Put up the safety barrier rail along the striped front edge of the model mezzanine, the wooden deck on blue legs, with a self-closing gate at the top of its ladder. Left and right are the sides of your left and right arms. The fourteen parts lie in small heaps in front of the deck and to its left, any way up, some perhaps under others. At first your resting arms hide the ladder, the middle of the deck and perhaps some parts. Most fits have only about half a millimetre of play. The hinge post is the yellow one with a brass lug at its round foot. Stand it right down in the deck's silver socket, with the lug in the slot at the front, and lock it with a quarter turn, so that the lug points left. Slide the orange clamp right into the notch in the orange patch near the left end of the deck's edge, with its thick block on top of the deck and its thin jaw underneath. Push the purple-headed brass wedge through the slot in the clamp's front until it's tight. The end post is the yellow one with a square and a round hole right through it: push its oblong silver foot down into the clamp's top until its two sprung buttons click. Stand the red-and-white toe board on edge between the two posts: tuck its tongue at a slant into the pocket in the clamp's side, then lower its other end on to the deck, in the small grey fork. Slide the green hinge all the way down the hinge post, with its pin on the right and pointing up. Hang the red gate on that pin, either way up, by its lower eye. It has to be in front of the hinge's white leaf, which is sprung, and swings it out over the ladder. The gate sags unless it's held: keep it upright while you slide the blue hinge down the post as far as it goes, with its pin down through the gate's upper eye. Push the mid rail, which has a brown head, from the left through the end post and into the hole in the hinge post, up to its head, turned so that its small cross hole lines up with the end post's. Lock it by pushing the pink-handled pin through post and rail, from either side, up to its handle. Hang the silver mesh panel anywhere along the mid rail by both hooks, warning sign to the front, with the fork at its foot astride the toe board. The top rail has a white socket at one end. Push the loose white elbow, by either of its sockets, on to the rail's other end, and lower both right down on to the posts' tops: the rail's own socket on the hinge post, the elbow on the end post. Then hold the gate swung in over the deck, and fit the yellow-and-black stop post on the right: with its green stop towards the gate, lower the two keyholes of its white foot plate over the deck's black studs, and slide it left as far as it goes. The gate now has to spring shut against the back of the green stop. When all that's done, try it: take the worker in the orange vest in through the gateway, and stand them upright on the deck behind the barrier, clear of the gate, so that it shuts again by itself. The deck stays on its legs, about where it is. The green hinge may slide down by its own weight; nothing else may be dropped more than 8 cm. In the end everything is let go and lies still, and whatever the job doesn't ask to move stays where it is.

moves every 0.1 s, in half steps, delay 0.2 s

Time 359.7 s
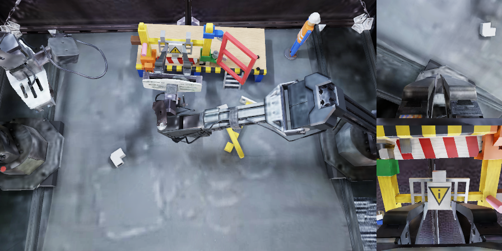C572 R493657357506501600600503494035 L421647313501600500449500586002

R498526501
R497526499
R497528499
R497528499
R497518499
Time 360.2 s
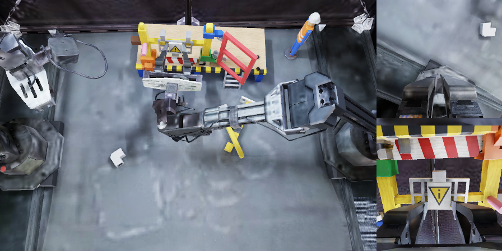C572 R493658358506501600600503494035 L421647313501600500449500586002

R499510498
R499506498
hold
hold
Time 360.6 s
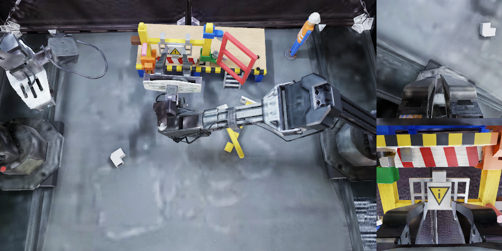C572 R492660358506501600600502494035 L421647313501600500449500586002

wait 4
R500502500
R500504500
hold
R500502500
R500502500
hold
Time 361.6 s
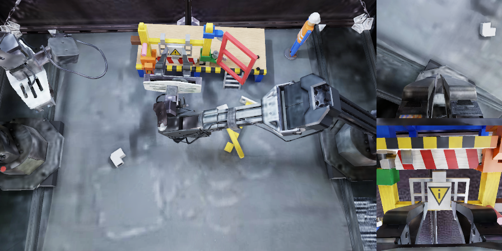C572 R492661358506501600600501494035 L421647313501600500449500586002

R500504500
R500504500
R500504500
R500504500
R500506500
R498510501
R500512500
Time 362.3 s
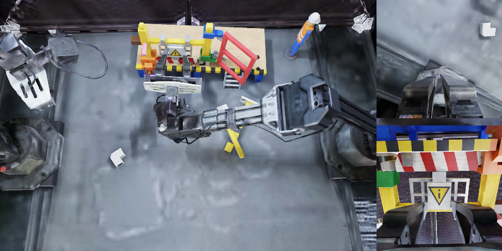C572 R492662358506501600600501494035 L421647313501600500449500586002

R500512500
R500508500
R498504501
hold
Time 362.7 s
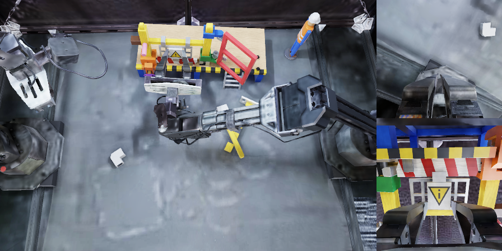C572 R492664358506500600600501494035 L421647313501600500449500586002

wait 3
R500502500500500500524
R500502500500500500524
R502502499500500500521
R502500499500500500505
hold
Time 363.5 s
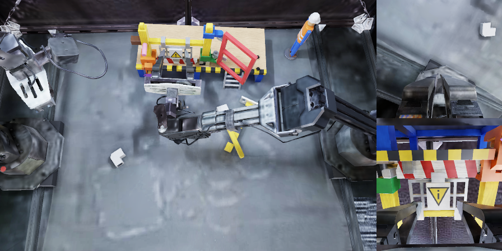C572 R492664358506500600600501494055 L421647313501600500449500586002

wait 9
R497500482
R497498462
R501494456488502507500
R506490456478506514500
R511488469467508520500
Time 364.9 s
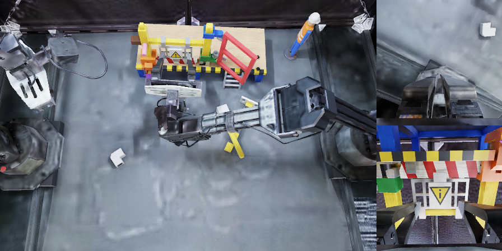C572 R493665355507501600600501493058 L421647313501600500449500586002

R514490481464510522500
R513494484460510523500
R510498483461510525500
R506496478461508525484
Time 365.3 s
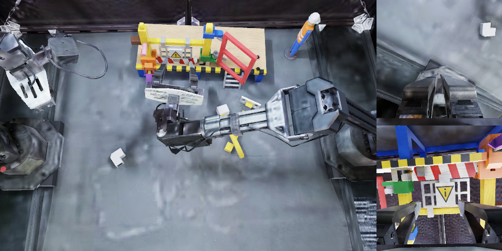C572 R495666350511520597599508488058 L421647313501600500449500586002

R505496476461508525484
R503494471461508525490
R500492470461508527500
R499490466461508527500
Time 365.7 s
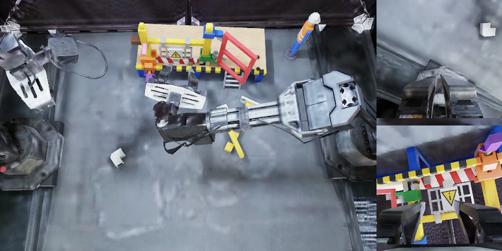C572 R496667346511544589596517480043 L421647313501600500449500586002

R496488465460506528500
R494488459460506528500
R492488456460506528500
R489492453459506526500
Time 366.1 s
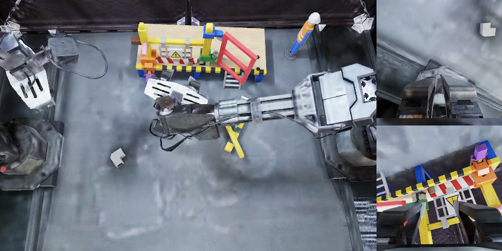C572 R496667339507564576592525471043 L421647313501600500449500586002

R486498450458504524500
R482508447456502520500
R479516444456502518500
R477526445455500517500
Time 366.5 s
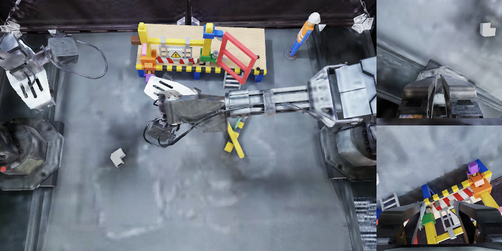C572 R495667331499581558588528462043 L421647313501600500449500586002

R472532442455498517500
R467536442455498517500
R466540440454500515500
R465544441454500515500
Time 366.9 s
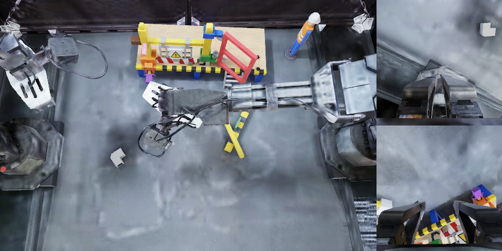C572 R491673321492593536586525455043 L421647313501600500449500586002

R465550441453502513500
R461548443454504515500
R459544443455506517500
R454534448456508518500
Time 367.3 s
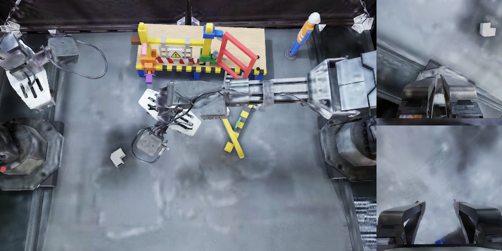C572 R486679311484598510584519449043 L421647313501600500449500586002

R453532450456508518500
R452526457456512520500
R448518463457516522500
R446512470459518521500
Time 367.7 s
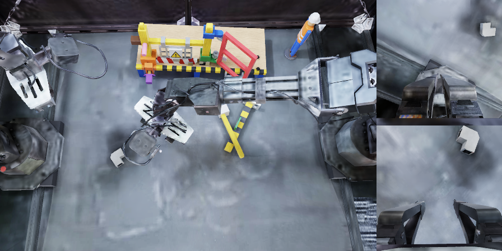C572 R479684302474596487581514442043 L421647313501600500449500586002

R446510475461520521500
R443506483461522521500
R440502490462524522500
R440498501466526523500
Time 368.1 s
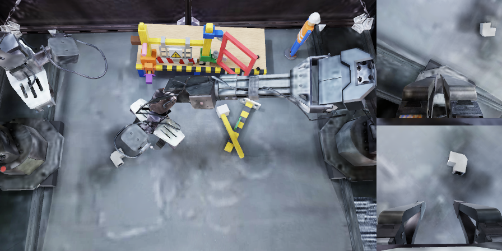C572 R471686296461587469573508432043 L421647313501600500449500586002

R444496506472526520500
R451496507476522516500
R464506502485514511500
R469506498492508506500
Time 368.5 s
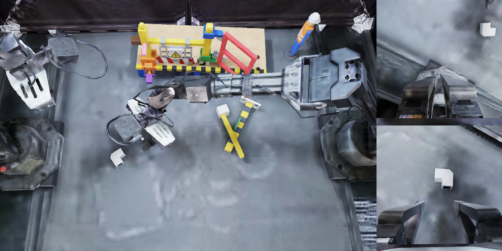C572 R463686296448576460563503422043 L421647313501600500449500586002

R472506496496506506500
R474504496496504506500
R475504491495504504500
R476504488495502504500
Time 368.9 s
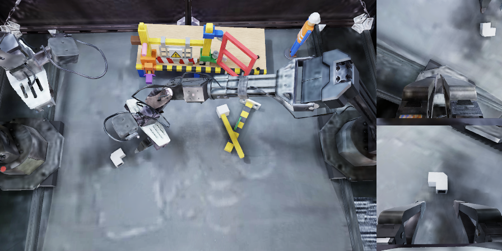C572 R460688296444573460560501420043 L421647313501600500449500586002

R478502490
R483500490
R486496493
R488494492
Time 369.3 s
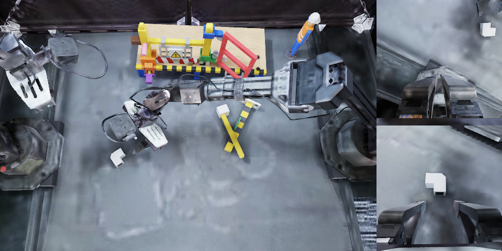C572 R458690296444572460559501419043 L421647313501600500449500586002

R489494494
R489494494
R491496495
R494496496
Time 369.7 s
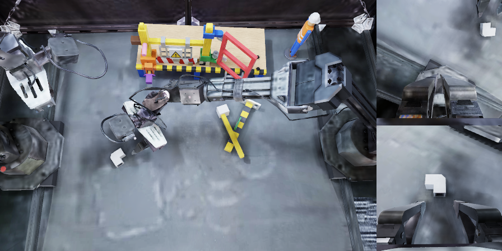C572 R457690295444572459559501419043 L421647313501600500449500586002

hold
hold
hold
hold
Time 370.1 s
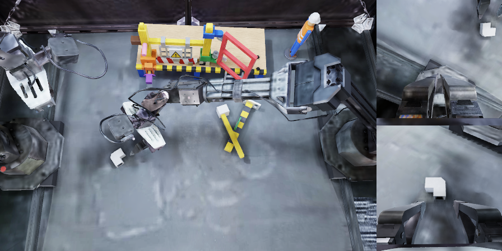C572 R457690295443571459559500419043 L421647313501600500449500586002

R495504498
R491508495
R490510491
R491510493
R491510493
R491510495
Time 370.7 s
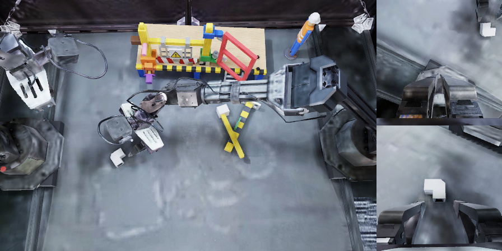C572 R455691294443571459559500419043 L421647313501600500449500586002

R491512495
R494508496
R492506497
R491508495
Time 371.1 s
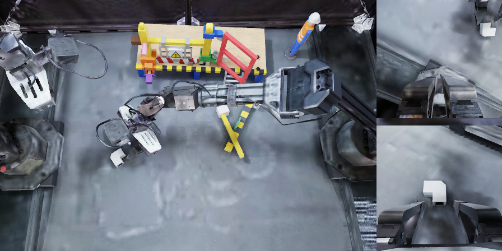C572 R453693293443571459559500419043 L421647313501600500449500586002

R491510493
R493508494
R497504497
hold
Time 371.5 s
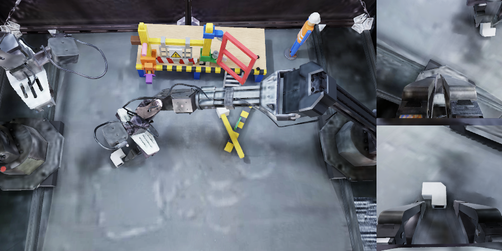C572 R452694292443571459559500419043 L421647313501600500449500586002

hold
hold
hold
hold
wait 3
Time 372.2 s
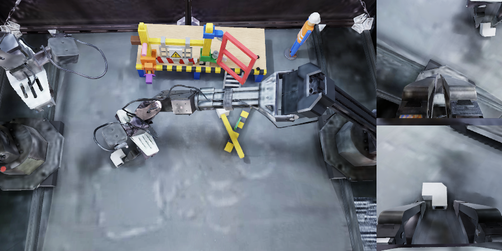C572 R452695291443571459559500419043 L421647313501600500449500586002

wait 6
R501498502502500499460
R501498502502500499460
R500500500500500500471
R499498498500500500480
R499498498500500500480
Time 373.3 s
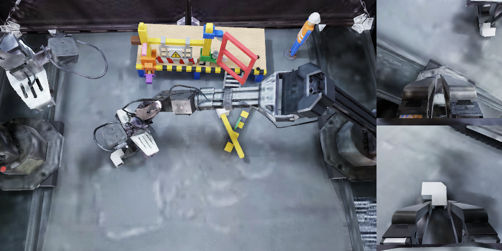C572 R452695292443571459558501419021 L421647313501600500449500586002

R500498500501500502480
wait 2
R503500497
R504500498
hold
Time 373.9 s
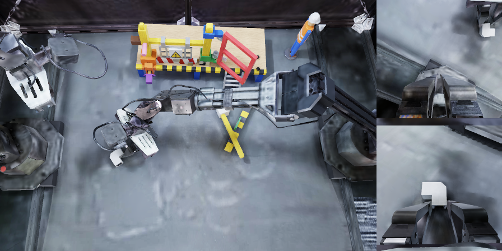C572 R451695292442571460558501419021 L421647313501600500449500586002

hold
hold
hold
hold
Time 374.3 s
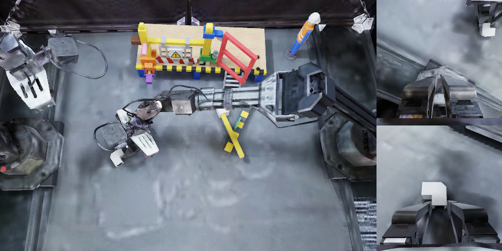C572 R452695292442571460558501419021 L421647313501600500449500586002

R499472498
R497446499501498502490
R496430500
R494426500
R495434515508508510490
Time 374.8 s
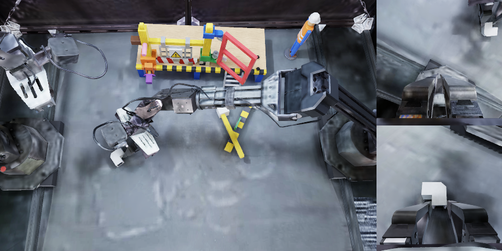C572 R452692292443572459559501419021 L421647313501600500449500586002

R500438530517512515490
R505450543526518520490 L529496501495502493536
R510462550529518523490 L553492502491504489536
R515466546529516523490 L578486505490504480523
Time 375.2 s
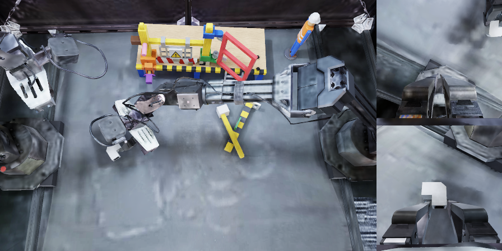C572 R453681295438571466555509417021 L422647313501600500449501586008

R518468542527514519490 L587482507490504476505
R517470536524512516490 L586482508490502476500
R521472535524510516490 L584482509490502476500
R525472533524510516490 L587480511490502476500
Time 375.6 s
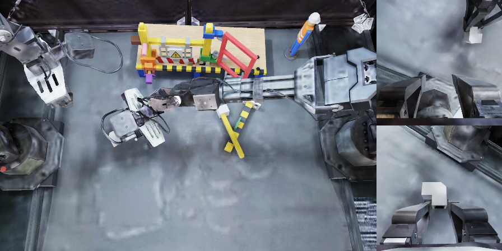C572 R455675303427566484545529416021 L433646313511599493451511587036

R526472532524510516490 L590480513490500476500
R516480522515506511490 L560484510493498483500
R519482520515506511490 L561482511495498483500
R525478524518506512490 L571480514493498479500
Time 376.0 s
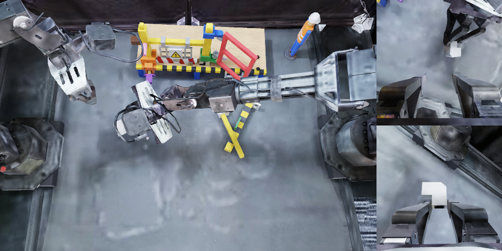C572 R459669308420560497537545419021 L447644314522597486454522586036

R531472528524508516490 L587478516492498475500
R521482519515506511490 L560482514494498481500
R526482520515506511490 L561482516494498481500
R533478521520506511490 L571480520493496479500
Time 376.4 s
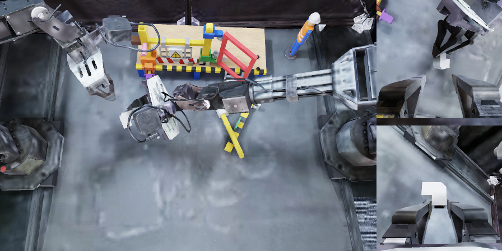C572 R464665312416554506531556423021 L459643315531593482457531585036

R539474525523508514490 L583478522492496475500
R548466526527508517490 L581478523494496474500
R556462526529508518490 L579478523494494476500
R545472520523506514490 L560480520497494482500
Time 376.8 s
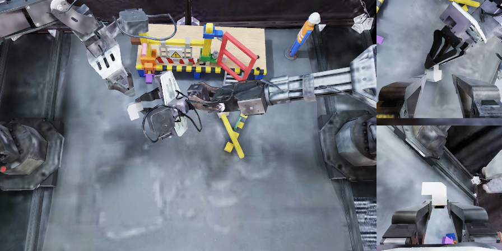C572 R470659316412546515523567430021 L470642317540589477459540582036

R541476515521504513490 L544492512498496486500
R538484512520504511490 L530500505500500489500
R537484511519504509490 L527504502501500491500
R530488509515502509490 L521502498501500493500
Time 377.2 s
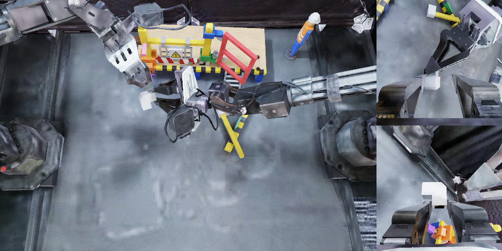C572 R479652320409534524513578439021 L480642320548585476460545580036

R525494507511502506490 L514498496
R519498505509502505490 L507494495
R515502505508502503490 L503492497
R512504502507500501490 L501492497
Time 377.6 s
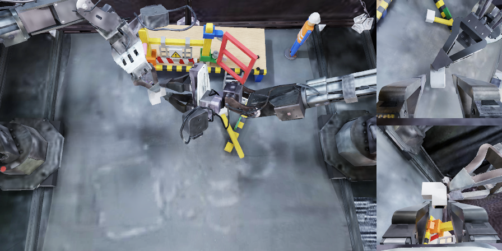C572 R485648321408526529507584446021 L483644320549584476461546580036

R511506500505500502490 L501492497
R511506500505500502490 L501492497
R510508502505502502490 L499492498
R505510502 L499494498
